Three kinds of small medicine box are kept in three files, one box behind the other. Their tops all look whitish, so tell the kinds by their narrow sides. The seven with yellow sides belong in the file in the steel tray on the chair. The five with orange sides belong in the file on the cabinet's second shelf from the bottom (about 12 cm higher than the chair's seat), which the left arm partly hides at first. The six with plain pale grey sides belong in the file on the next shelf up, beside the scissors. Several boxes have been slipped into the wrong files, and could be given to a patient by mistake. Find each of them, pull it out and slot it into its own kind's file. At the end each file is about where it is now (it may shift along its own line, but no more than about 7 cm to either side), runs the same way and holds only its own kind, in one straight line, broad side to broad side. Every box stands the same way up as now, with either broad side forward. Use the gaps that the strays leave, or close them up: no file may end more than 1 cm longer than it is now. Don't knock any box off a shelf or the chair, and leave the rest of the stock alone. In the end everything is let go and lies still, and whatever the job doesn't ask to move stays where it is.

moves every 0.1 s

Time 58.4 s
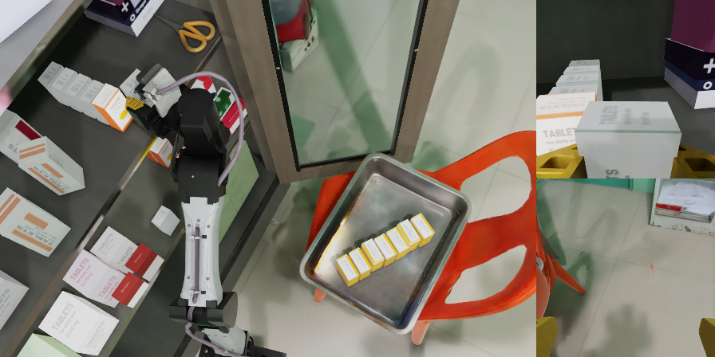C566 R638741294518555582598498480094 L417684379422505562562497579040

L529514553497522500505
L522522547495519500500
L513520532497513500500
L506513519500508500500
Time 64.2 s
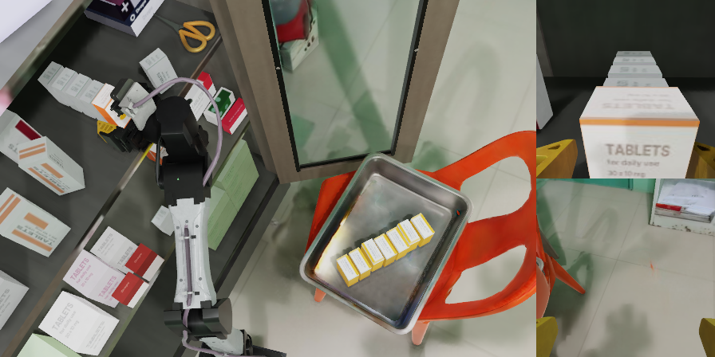C566 R638741294518555582598498480094 L401689372411504545545497589065

L502500505499504501469
L502499504499503501483
L503500503498502501483
L505500503498502501486
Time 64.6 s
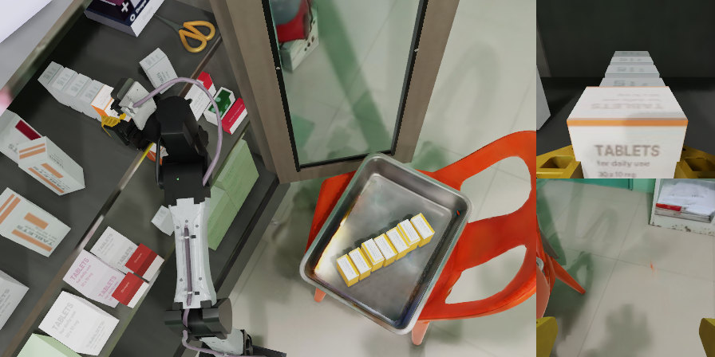C566 R638741294518555582598498480094 L401689372411504545545497589040

L507487495500502501461
L509473488502502501461
L518474484501504501461
L528482484500507501490
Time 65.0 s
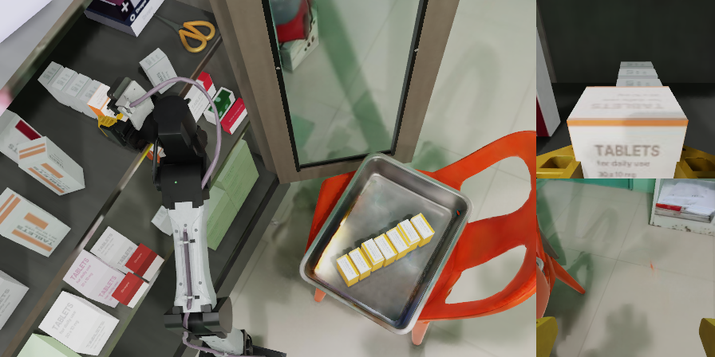C566 R638741294518555582598498480094 L403685370412505547547498588040

L546491478499512502490
L557490466501516502490
L562490456502518501490
L559492454503518501490
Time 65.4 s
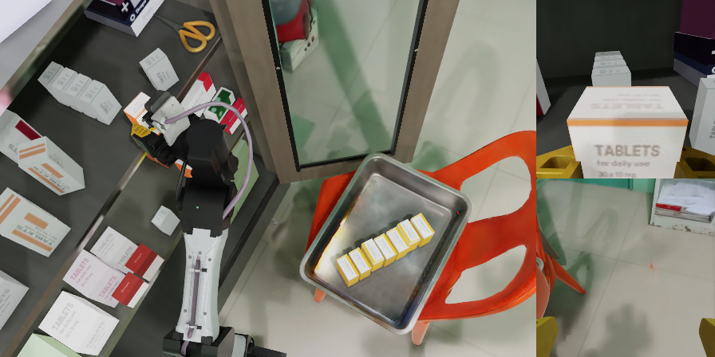C566 R638741294518555582598498480094 L422684362422505562562499578040

L548511465502515500490
L539531479500512500490
L527555495497509500490
L521569504497507501490
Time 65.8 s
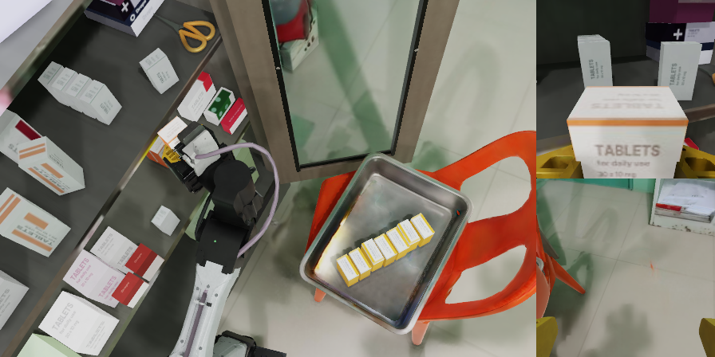C566 R638741294518555582598498480094 L434695355430504572571498570040

L514575505497505500490
L512576503498504500490
L511577503498502500490
L511579505497500500490
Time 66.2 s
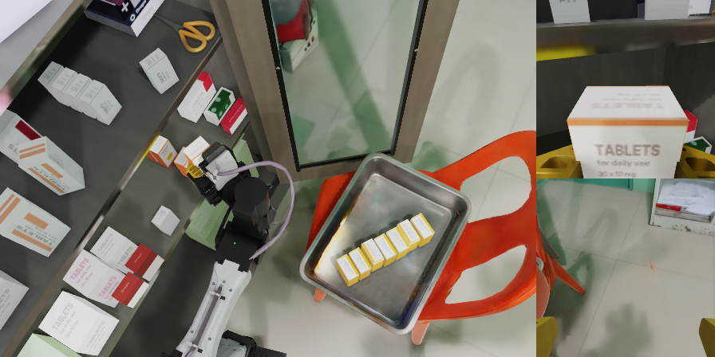C566 R638741294518555582598498480094 L437718358432505573573500568040

L509580504497497500490
L508581504497495501490
L508583503497492501490
L507582502497491501490
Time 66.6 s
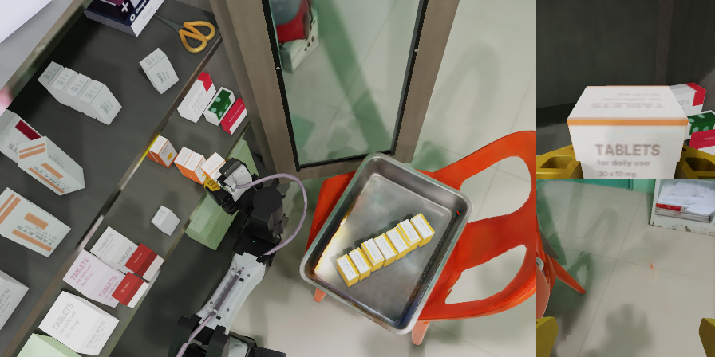C566 R638741294518555582598498480094 L440746362427506568568499573040

L502573506499489500490
L497564510500489500490
L486551513500488500490
L477543514499488501490
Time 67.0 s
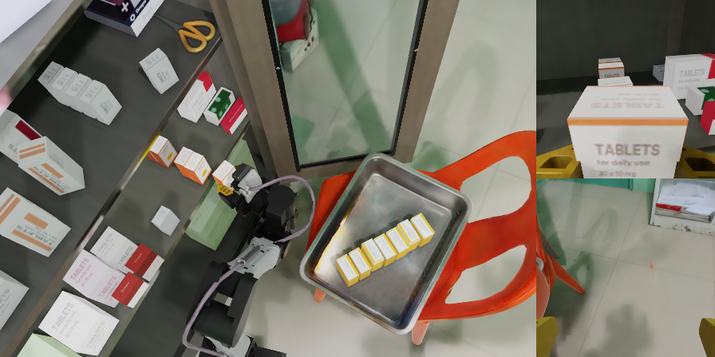C566 R638741294518555582598498480094 L439768367420506560560499580040

L472527513500488500490
L477513512501491500490
L488502507502495499490
L495498502502498499490
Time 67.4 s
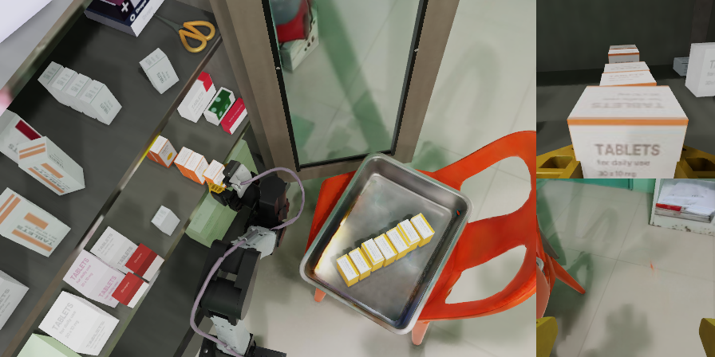C566 R638741294518555582598498480094 L432774371415506552552501585040

L499497500
L499497500
L499497500
L499497500
L499497500
L499497500
L499498499
L500498499
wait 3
L496501505499500501505
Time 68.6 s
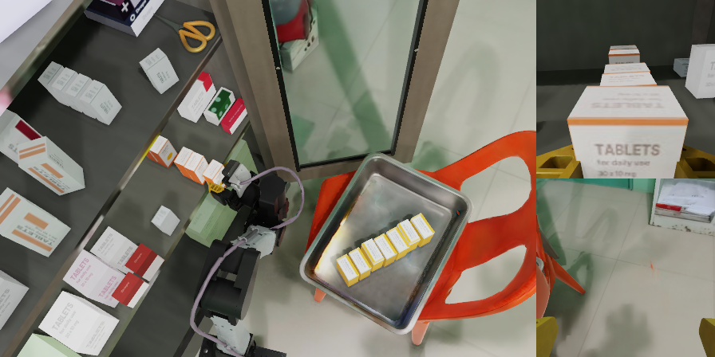C566 R638741294518555582598498480094 L432774371415506552552499585040

L492504511498500501500
L487507516498499501500
L485509517498499501500
L486508517
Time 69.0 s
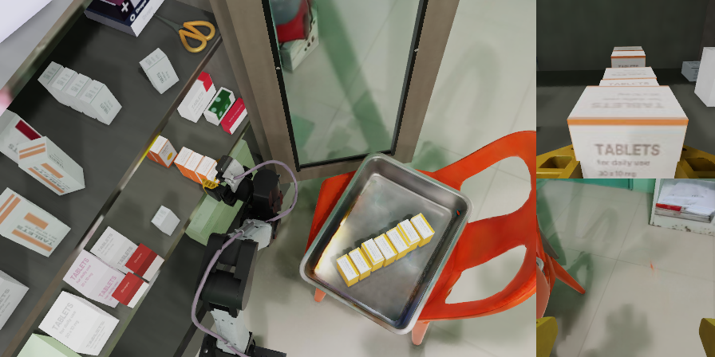C566 R638741294518555582598498480094 L427775375412506548548499588041

L487506516
L488505515499503501500
L488506515498504501500
L488506514497504501500
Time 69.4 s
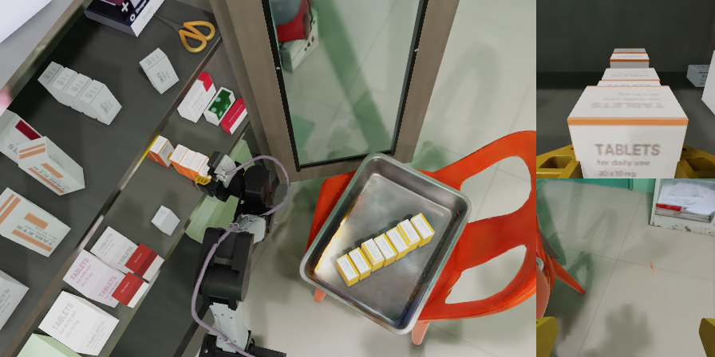C566 R638741294518555582598498480094 L422775377412505546546497589041

L488506514498504501500
L488505513498503501500
L488506512498503501500
L493505510498503501500
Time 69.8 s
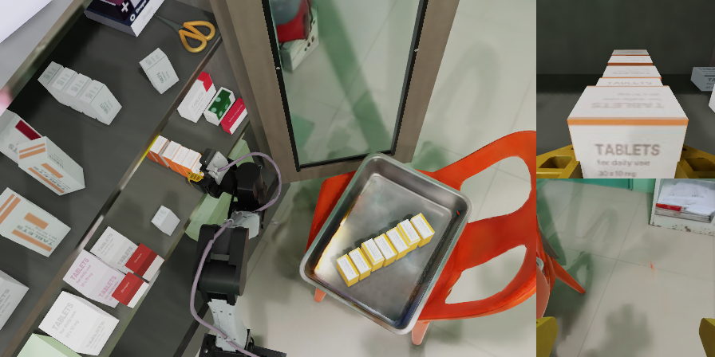C566 R638741294518555582598498480094 L417776380411505546546497589041

L498504507498503501500
L501504506498503501540
L502503506498503501540
L503499501499503501534
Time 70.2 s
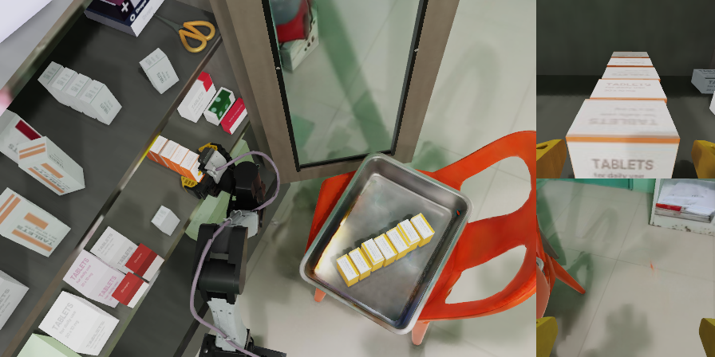C566 R638741294518555582598498480094 L416776381411505546546497589083

L505496496499502501514
L513497490499503500507
L521498486498505500500
L532497479499507500500
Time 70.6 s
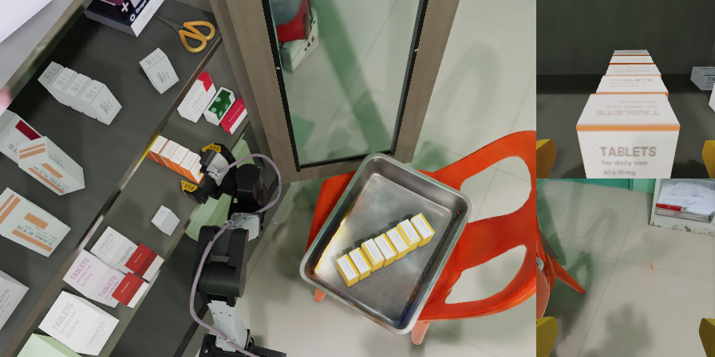C566 R638741294518555582598498480094 L419776379412505548548498588093

L540495476500508500500
L532497469500508500500
L521498463500506500500
L501500451499504500494
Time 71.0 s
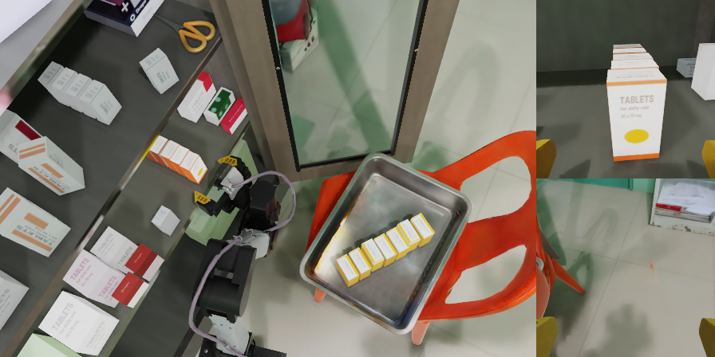C566 R638741294518555582598498480094 L427775369416505554554499584092

L489501443499503500494
L483501435500503500492
L482502434500503500494
L478505446500500500495
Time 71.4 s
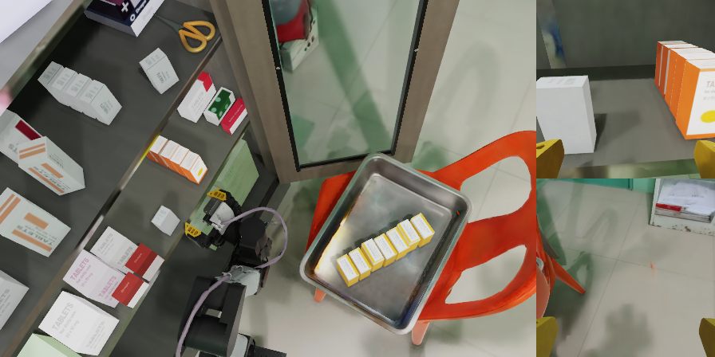C566 R638741294518555582598498480094 L421775347415505553553498585082

L475505458500498500500
L476508474498497501500
L479508483498497501500
L489507493497499501500
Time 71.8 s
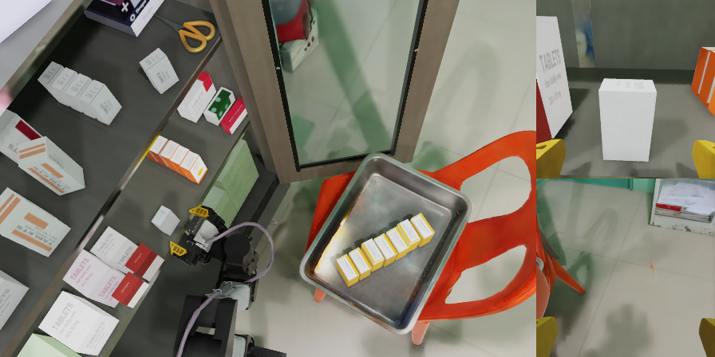C566 R638741294518555582598498480094 L412775339411504546546494589081

L496508497496502501500
L501508499495503501500
L501508499495503501500
L502508499495503501500
L502508499495503501500
L502508499495503501500
L502508499495503501500
L502508499495503501500
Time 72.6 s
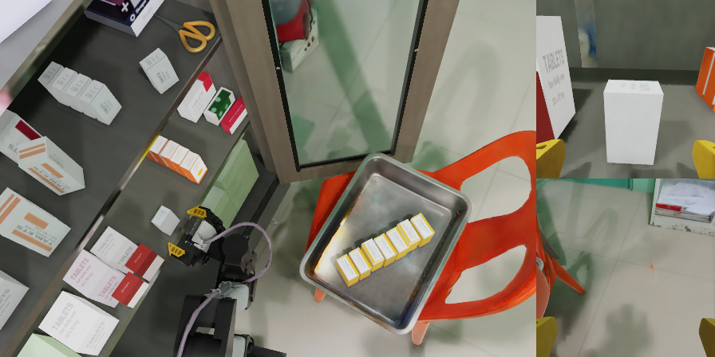C566 R638741294518555582598498480094 L411775338411504546546495589081

L501507499496503501500
L501505499497502501500
L501503500
hold
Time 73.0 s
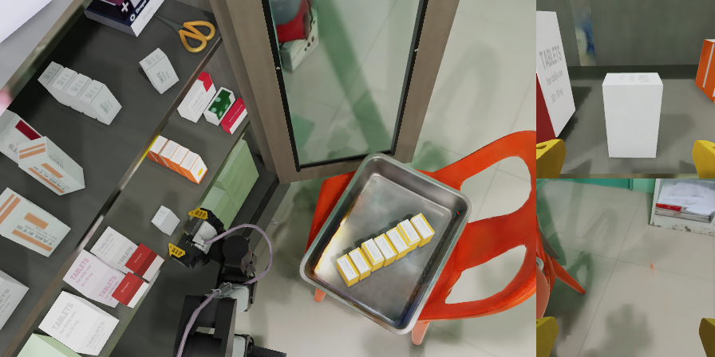C566 R638741294518555582598498480094 L412776338412505547547498588081

hold
hold
hold
L494499510501502500500
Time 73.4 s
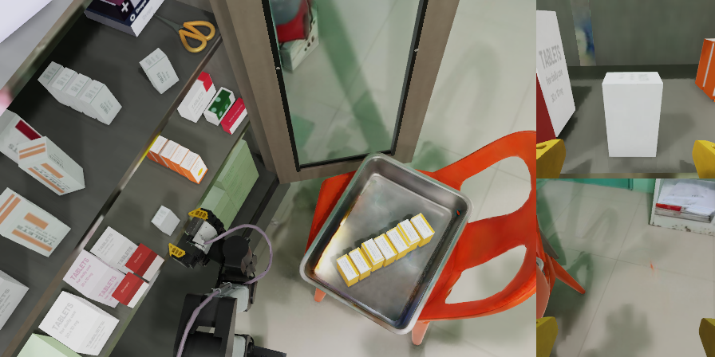C566 R638741294518555582598498480094 L412777338412505548548498588081

L487497521502504501500
L479497525503503501500
L476495527503503501500
L478494521502502501500
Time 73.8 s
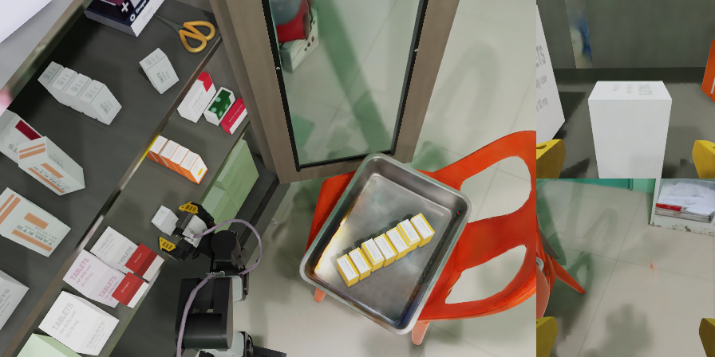C566 R638741294518555582598498480094 L404778343412504547547498588081

L480493517503501501500
L488492513503501501469
L495493510502501500469
L499493508502501500470
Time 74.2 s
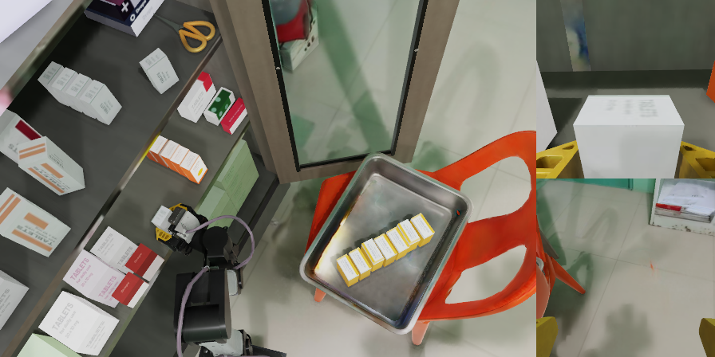C566 R638741294518555582598498480094 L400778345412504548548498588046

L499493506503501500484
L500489504505500500484
L501486503505499500486
L502478501506498500461
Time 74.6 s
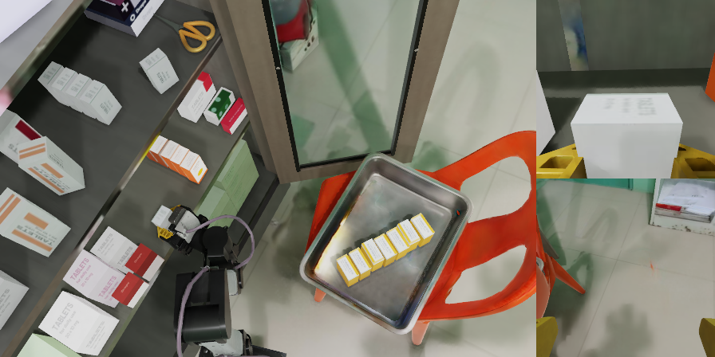C566 R638741294518555582598498480094 L401778346412505548548499588040

L504469498508498500461
L510454496510499500461
L517442496511500500490
L523434497511502499490
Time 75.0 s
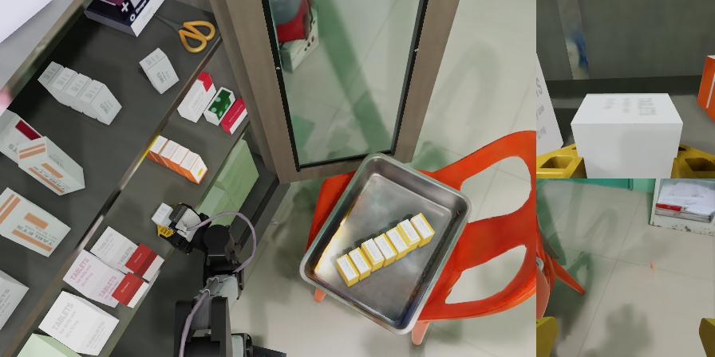C566 R638741294518555582598498480094 L404769344413505550550500587040

L526431498510503499490
L528428497510505498490
L530426496510505498490
L530422495510505498490
